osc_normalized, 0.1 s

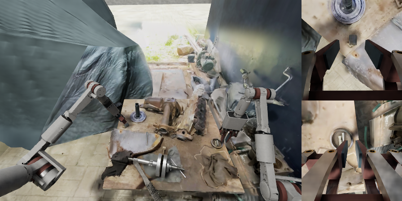R 572 -391 55, 1 0 -100, -20 -98 0, 16. L 702 185 85, 23 -26 -94, -75 -66 0, 52. Base. Camera 111 -1 729, 76 1 -64, 0 -100 -2

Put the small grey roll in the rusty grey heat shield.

[0.002, -0.003, -0.035, 0.000, 0.000, 0.000, 0.62, 0.018, -0.020, -0.074, 0.000, 0.000, 0.000, -0.30, 0.000, 0.000, 0.000]
